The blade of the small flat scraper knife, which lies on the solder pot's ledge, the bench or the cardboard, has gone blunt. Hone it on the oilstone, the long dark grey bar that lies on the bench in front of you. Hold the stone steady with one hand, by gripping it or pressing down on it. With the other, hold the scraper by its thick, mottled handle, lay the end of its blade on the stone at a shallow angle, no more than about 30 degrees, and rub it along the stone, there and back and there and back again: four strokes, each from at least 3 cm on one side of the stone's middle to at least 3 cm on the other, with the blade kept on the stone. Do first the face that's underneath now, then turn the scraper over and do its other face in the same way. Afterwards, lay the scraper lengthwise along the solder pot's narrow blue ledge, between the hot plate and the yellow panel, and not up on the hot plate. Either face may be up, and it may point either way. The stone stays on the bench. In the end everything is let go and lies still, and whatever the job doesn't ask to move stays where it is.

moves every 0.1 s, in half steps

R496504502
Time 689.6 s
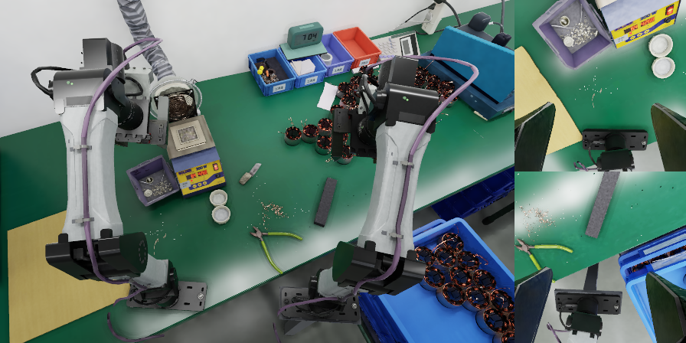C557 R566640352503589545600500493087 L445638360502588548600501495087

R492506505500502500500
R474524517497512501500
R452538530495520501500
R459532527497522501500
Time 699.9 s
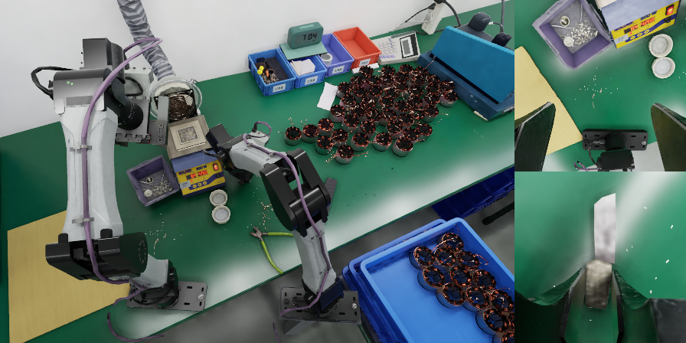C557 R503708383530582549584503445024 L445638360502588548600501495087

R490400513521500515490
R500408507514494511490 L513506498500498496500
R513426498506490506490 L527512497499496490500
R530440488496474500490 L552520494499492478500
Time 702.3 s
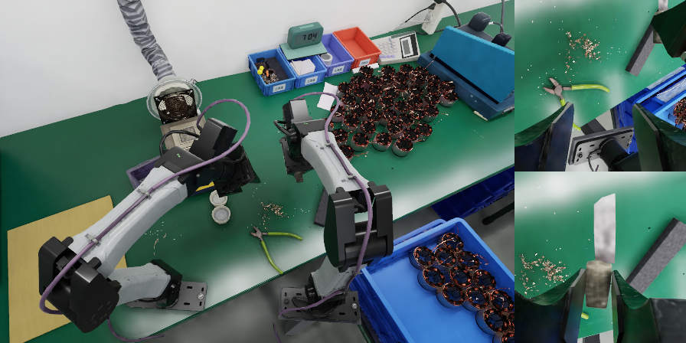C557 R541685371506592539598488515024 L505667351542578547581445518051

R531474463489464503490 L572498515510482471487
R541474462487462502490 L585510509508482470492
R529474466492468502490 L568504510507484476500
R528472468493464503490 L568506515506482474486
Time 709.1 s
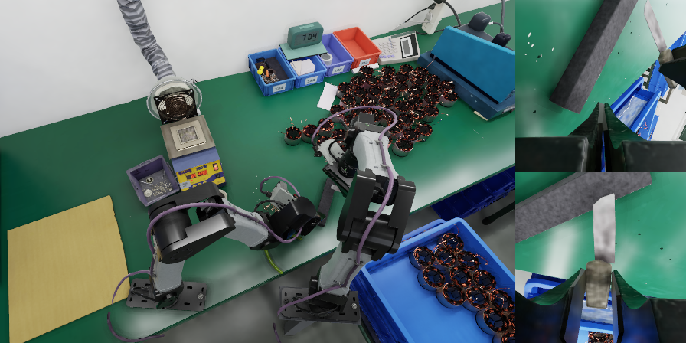C557 R577695359497599510573496568024 L558702344559554560545416531000

R491506527502494508490 L496518495497502505500
R491502527503494507490 L496518495497502505500
R489504526502494508490 L496520495497502505500
R490504524500494507490 L494522494496502507500
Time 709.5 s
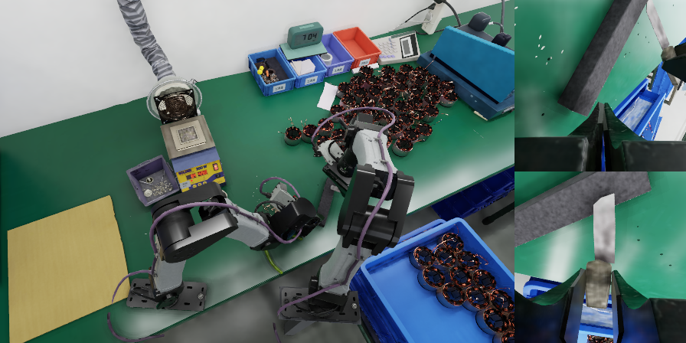C557 R577697360496600507573498568024 L558704344558555560547417531000

R489504522500494507490 L494520494497502505500
R487502518502494508490 L494520494497502505500
R488498516503494507490 L494522494496502507500
R486498515503494507490 L494520494496502507500
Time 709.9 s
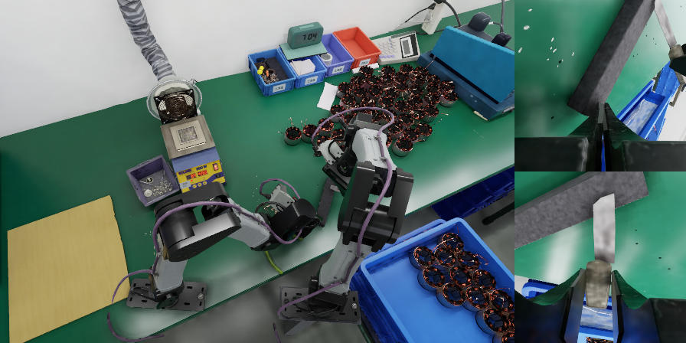C557 R578698361496600507573499568024 L557707344557557560548418532000

R486498515503494507490 L494522494496502507500
R486498515503494507490 L494522494496502507500
R487500513502494508490 L492524493496502507500
R487500513502494508490 L491530492495502509500
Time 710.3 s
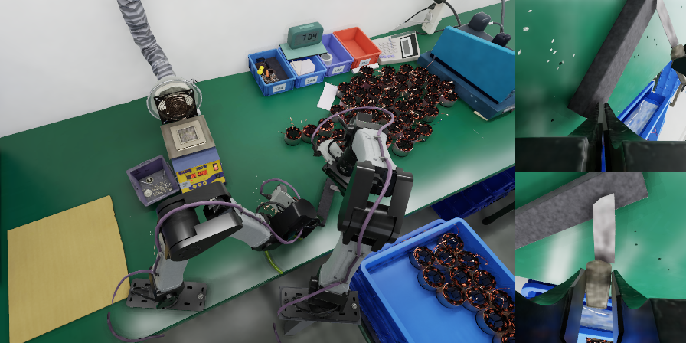C557 R577698361495600507573499568024 L558707344557557560548418532000

R488500512502494508490 L487536490494502510500
R489500510501496505490 L486538489495502513500
R489500510501496505490 L482544487494502515500
R489502510500496507490 L479550488493502516500
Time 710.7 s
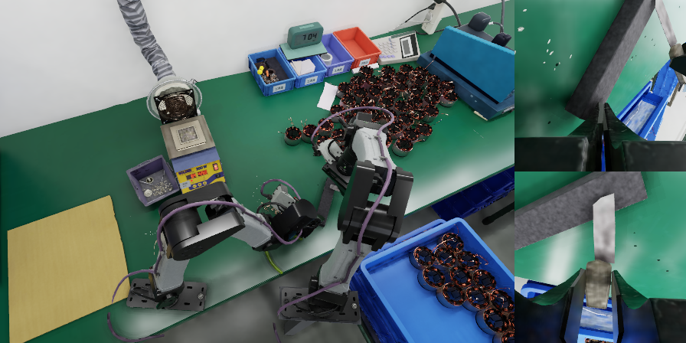C557 R577698362495600507573499568024 L559707345558556560546417532000

R489502510500496507490 L478552487493502516500
R489502507500496507490 L474556485492504521500
R488502505500496507490 L470562484491504523500
R488504505499496506490 L468564483490504524500
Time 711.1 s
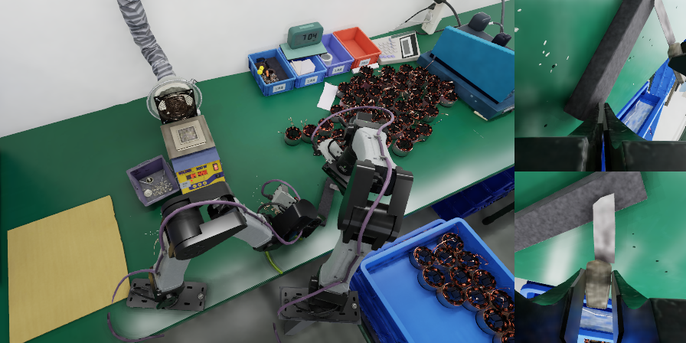C557 R577698362495600507573499568024 L560707345558555560545417532000

R488504505499496506490 L466570482490504524500
R500500500500500500490 L500500500500500500500
hold
hold
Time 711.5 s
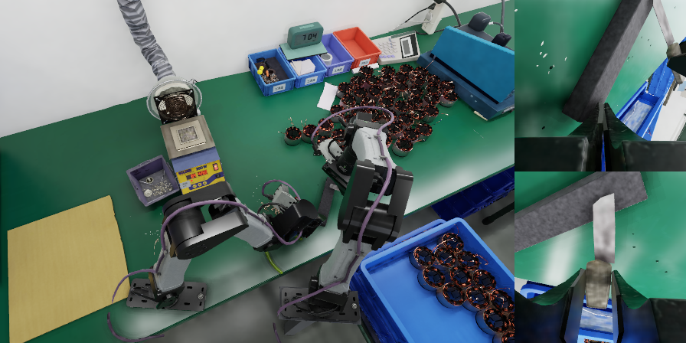C557 R577698362495600507573499568024 L560707345559554560544416532000

hold
R500510488493500503490 L484530493497502512500
R501520479490502506490 L470558487493502524500
R501528468484504507490 L456584481490504533500
R498528468483502509490 L456584481490502533500
R498530468483502509490 L456582481490502533500
R496530467483502509490 L454580480490504533500
R486514464487500506490 L456578481491504532500
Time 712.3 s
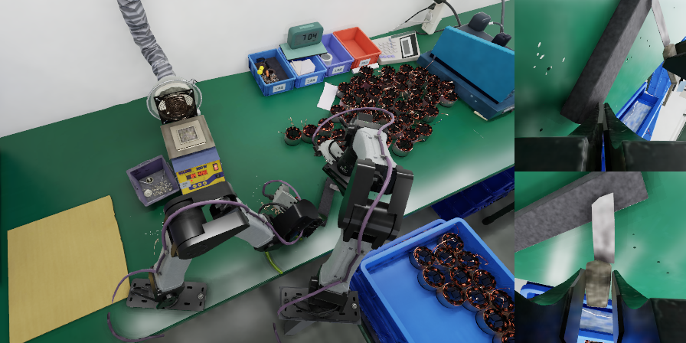C557 R578699362495600506573500568024 L560707345559554561544416532000

R477500461492496505490 L454578480491504532500
R470500438490496506490 L454578480490504533500
R467500415487496506490 L454580480490504533500
R462498403489496507490 L454580480490504533500
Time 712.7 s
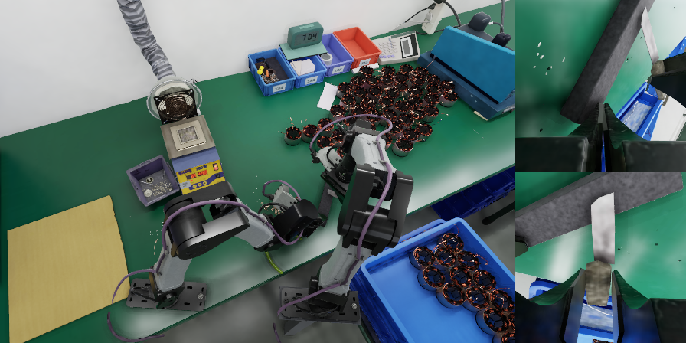C557 R575700355494600503573503568024 L560707345559554561544416532000

R461496398490496506490 L454578480491504532500
R469494423492496505490 L454578480491504532500
R471494432494496506490 L454580480490504533500
R472496430495496504490 L454580480490504533500
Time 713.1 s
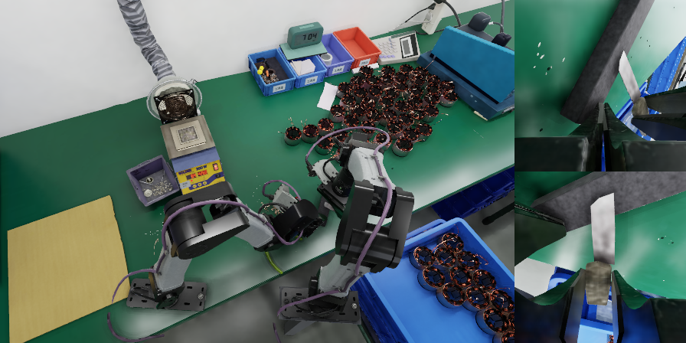C557 R572701344493600500572505569024 L560707345559554561544416532000

R473496428495496504490 L454580480490504533500
R476494439495496504490 L454580480490504533500
R494494478495500504490 L454578480491504532500
R506496501492504505490 L454578480491504532500
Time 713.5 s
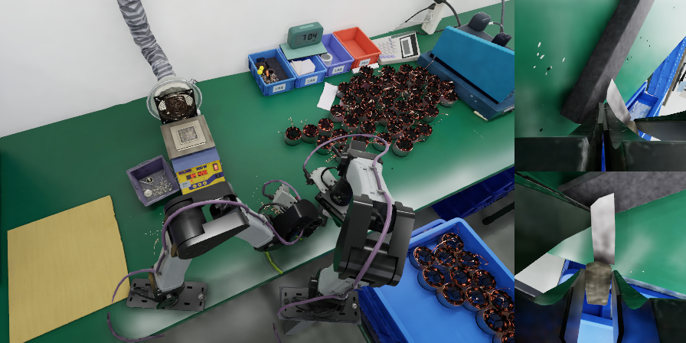C557 R570701339493600500572505569024 L560707345559554561544416532000

R515500525492504505490 L454578480491504532500
R521498547494504506490 L454580480490504533500
R528498563497504505490 L452582479490504533500
R529498568498504503490 L454582480490504533500
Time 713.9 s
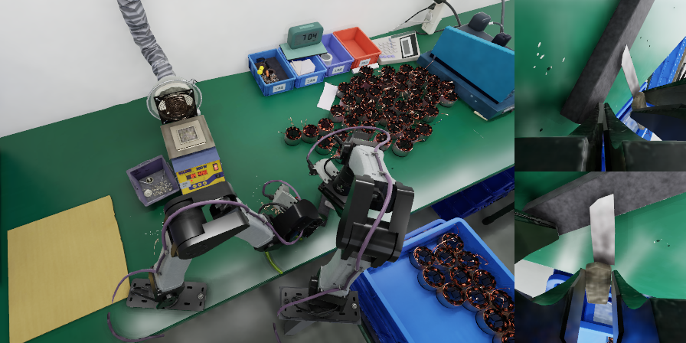C557 R574702348493600499573506568024 L560707345559554561544416532000

R519498546 L454580480490504533500
R518498541498502503490 L454580480490504533500
R520498540500504504490 L454580480490504533500
R520498540 L454578480490504533500
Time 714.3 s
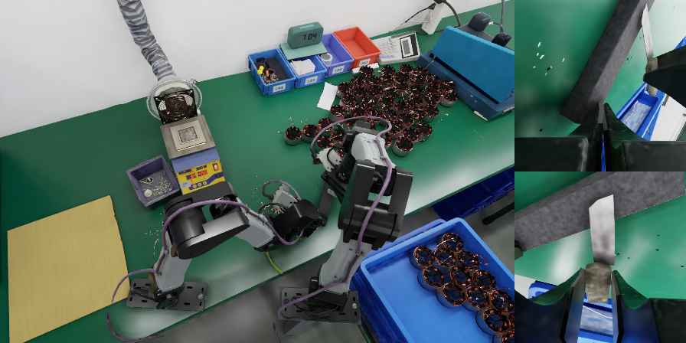C557 R577703358493600501574504567024 L560707345559554561544416532000

R517500526 L454578480491504532500
R495492492498500503490 L454578480489504531500
R479484469498496503490 L454578480489504531500
R469486442494496506490 L454578480488504532500
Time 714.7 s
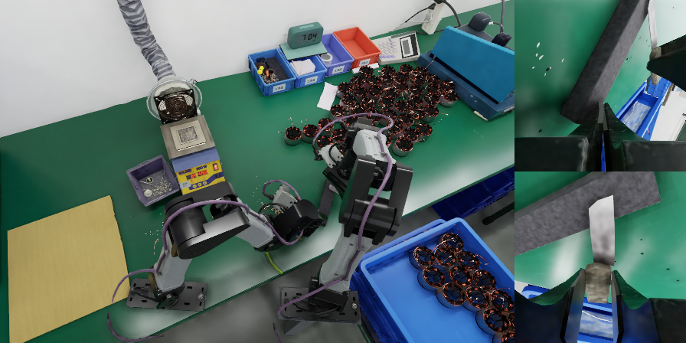C557 R578703359493600501574504567024 L561707345559553561544416532000

R467486422492496505490 L454578480488504532500
R464488411492496505490 L454578480488504532500
R463490406492496505490 L454578480490504533500
R470490429494496506490 L454578480488504532500
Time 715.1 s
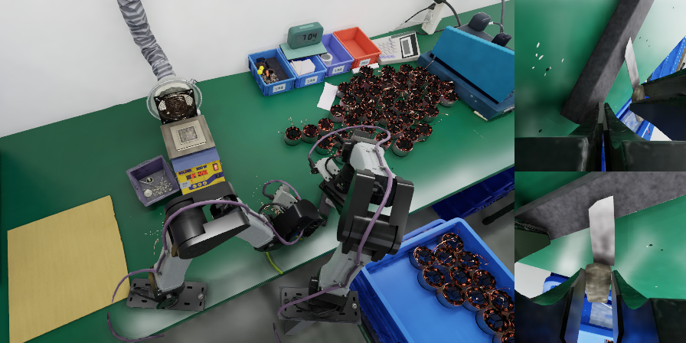C557 R574703347492600497573508567024 L561707345559553561544416532000

R472490434495496504490 L454578480488504532500
R472492430495496504490 L454578480490504533500
R470494429494496506490 L454578480490504533500
R476492442495498504490 L452578479490504533500
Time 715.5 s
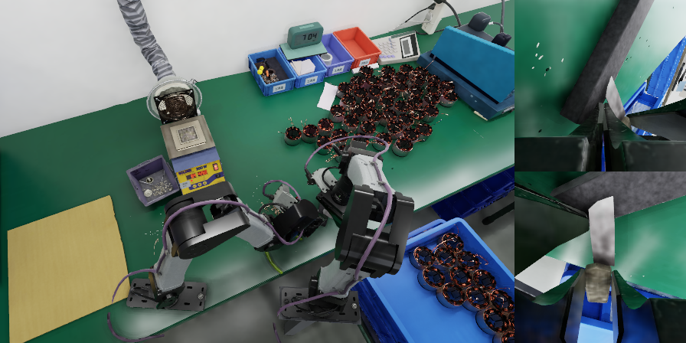C557 R571703338492600496573508568024 L561707345559553561544416532000

R492494479495500504490 L452578479488504532500
R504498498492504505490 L452578479488504532500
R513500522492504505490 L454578480488504532500
R520500545492504505490 L454578480490504533500
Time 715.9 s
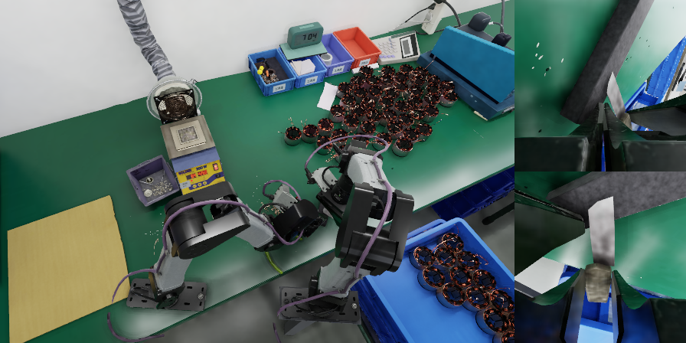C557 R572703341492600496573509568024 L561707345559553561544416532000

R526498562498504503490 L452578479490504533500
R529498568498504503490 L452578479488504532500
R521498543 L452578479488504532500
R520498540498504503490 L452578479490504533500
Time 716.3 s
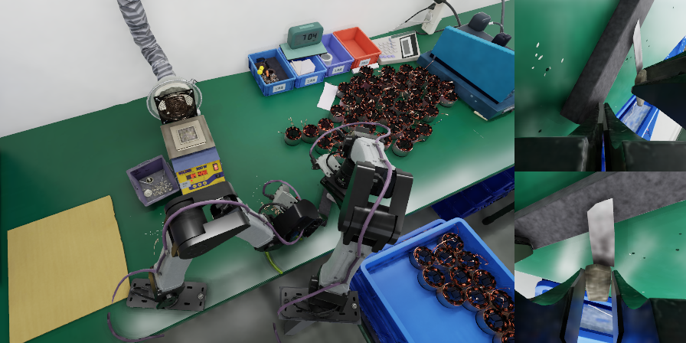C557 R576704353492600497574508567024 L561707345559553561544416532000

R520498537498504503490 L452578479490504533500
R520500537 L452578479488504532500
R514500527498502503490 L454578480488504532500
R506494510499502502490 L462560482492502525500
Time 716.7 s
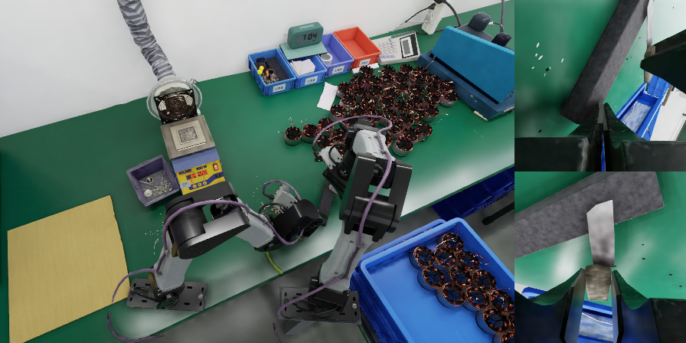C557 R579705360493600499574506566024 L561707345559553561544416532000

R502488504502500501490 L469546486492502521500
R501484503503500499490 L475536487495502516500
R501484503 L475536487495502516500
R501484503 L478528489495502513500
R501484503 L480522490496502511500
R502484501 L484518493497502510500
R503486502 L485512494498502508500
R503484502 L488508493497502505500
R503484502 L491502495498500503500
R503484502 L493496496
R503484502 L493496496499500502500
R503484502 L493496496
R501486503 L493498496
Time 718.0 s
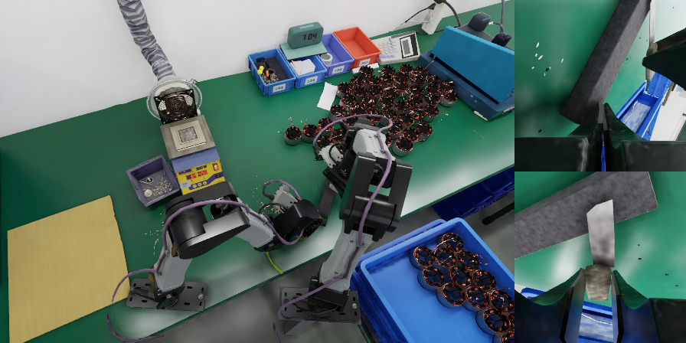C557 R579705361493600500574505567024 L561707345559553561544416532000

R498488499 L493496496
R498490496 L493496496
R499492495 L493496496
R499490495 L493496496
R499490495 L493496496
R499490495 L493496496
R499490495 L493498496
R499490495 L493498496
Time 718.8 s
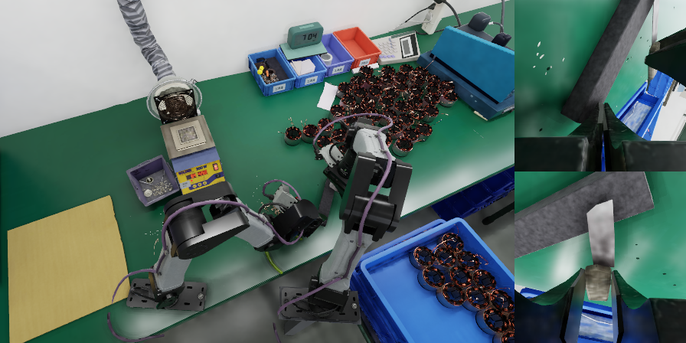C557 R579705361493600500574505567024 L560707345558554561544416532000

R499492495 L495498497
R499492495 L497498498
R499494495 L497498498
R499496495 L497498498
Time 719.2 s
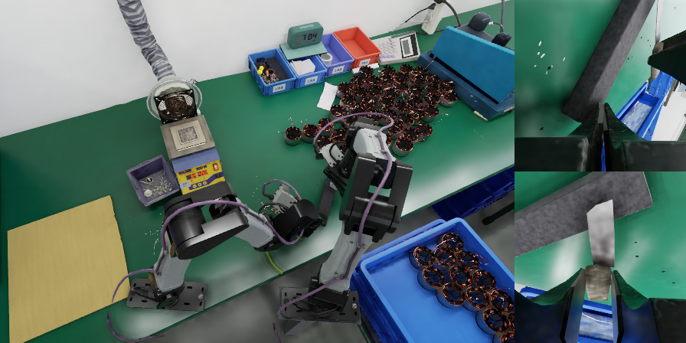C557 R579704361493600501574504567024 L560707345558554561544416532000

R499498495 L497498498
R498498496 L497498498
R498498496
R498498496
R499498495
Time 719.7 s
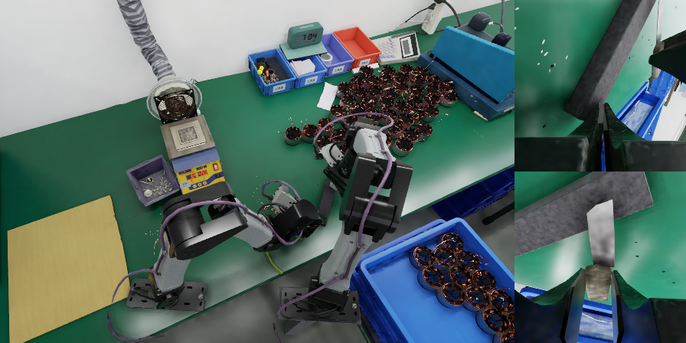C557 R579704361493600501574504567024 L560707345558554560545417532000

R499498495
R498498496
R498498496
R498498496
R499498497
R499498497
R499498497
hold
R501478503508500498490 L503484502502500497500
R503458507515500495490 L505472503504500493500
R503422511528500491490 L509446505505500487500
